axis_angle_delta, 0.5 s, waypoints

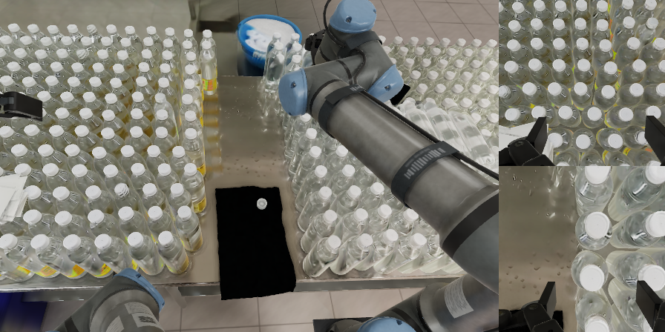R 590 -238 263, 23 0 -97, 2 -100 0, 74. L 374 364 444, 51 2 -86, 2 -100 -1, 87. Camera -3 -1 864, 54 -8 -84, -5 -100 7

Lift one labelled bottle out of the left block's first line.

right position: -1.1 -1.2 2.7; gripper: 8.7
